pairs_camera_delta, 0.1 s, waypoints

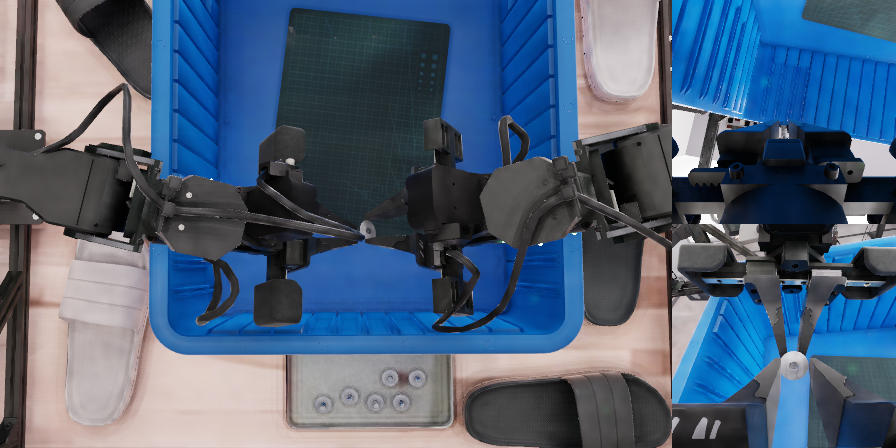R 40 5 624, -83 15 54, -2 -97 23, 20. L 9 11 651, 88 12 47, 0 -97 24, 9. Camera 861, -2 -6 -100

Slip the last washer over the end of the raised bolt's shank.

R: position x=-3 y=+0 z=+0 rotation rx=+0.0 ry=-0.1 rz=+0.0 grip=-20 | L: position x=+1 y=-2 z=-1 rotation rx=+0.2 ry=+0.5 rz=-0.1 grip=-9
